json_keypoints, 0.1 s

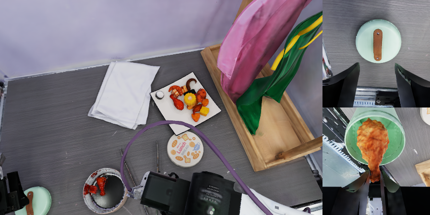R 124 -85 203, 2 4 -100, 86 -50 0, 18. L 250 418 102, 29 1 -96, 5 -100 1, 57. Camera 147 2 769, 42 -10 -90, -22 -98 0
{"right": {"points": [121.2, -90.0, 322.7, 107.6, -75.2, 202.9, 140.5, -94.4, 202.8]}, "left": {"points": [215.0, 416.6, 216.9, 251.7, 379.3, 102.2, 247.7, 456.3, 101.8]}}

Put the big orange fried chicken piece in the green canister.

{"right": {"points": [123.5, -83.2, 288.0, 117.8, -72.6, 168.2, 134.9, -82.9, 168.2]}, "left": {"points": [215.0, 416.6, 217.0, 251.6, 379.1, 102.3, 247.7, 456.6, 101.9]}}
